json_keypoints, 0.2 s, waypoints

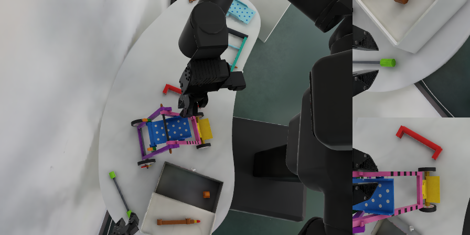R 347 -40 237, 18 11 -98, -40 92 3, 19. L 464 348 74, 13 -26 -96, 76 64 -7, 35. Camera 329 160 963, 5 -23 -97, -98 -21 0
{"right": {"points": [325.8, -53.3, 353.8, 354.9, -57.9, 235.9, 339.2, -21.7, 237.2]}, "left": {"points": [448.6, 378.7, 189.3, 484.8, 365.6, 72.4, 442.7, 330.0, 76.3]}}

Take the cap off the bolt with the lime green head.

{"right": {"points": [327.1, -53.7, 354.9, 356.4, -59.0, 236.9, 340.5, -22.5, 238.1]}, "left": {"points": [449.0, 385.7, 182.2, 485.0, 376.1, 64.7, 442.2, 339.9, 68.0]}}
